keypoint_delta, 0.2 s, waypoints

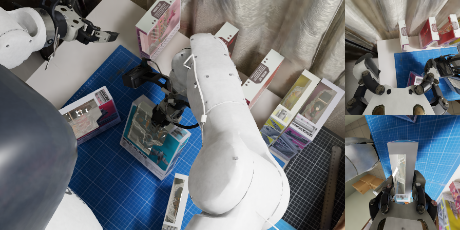R -32 925 299, -37 90 -23, 60 43 68, 41. L -168 772 500, 56 61 56, 71 0 -71, 120. Camera 1092, 0 94 33, 100 0 0

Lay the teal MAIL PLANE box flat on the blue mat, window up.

R495515503500496495487494486
